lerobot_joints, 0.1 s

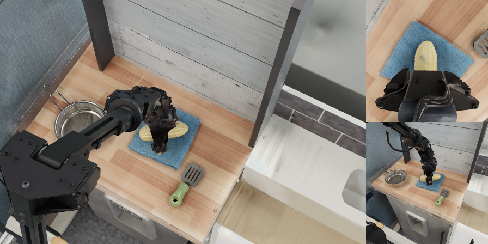R joints 4 18 24 -1 40 54, 328 16 21, 10 -1 -99, -77 -63 -7, 55. Camera 28 -209 859, 37 21 -90, 50 -87 0
{"j1.pos": 4.1, "j2.pos": 17.9, "j3.pos": 24.1, "j4.pos": -0.6, "j5.pos": 40.3, "j6.pos": 53.9, "grip.pos": 98}

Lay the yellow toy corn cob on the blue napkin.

{"j1.pos": 4.2, "j2.pos": 12.5, "j3.pos": 23.6, "j4.pos": -0.7, "j5.pos": 45.5, "j6.pos": 54.0, "grip.pos": 99}
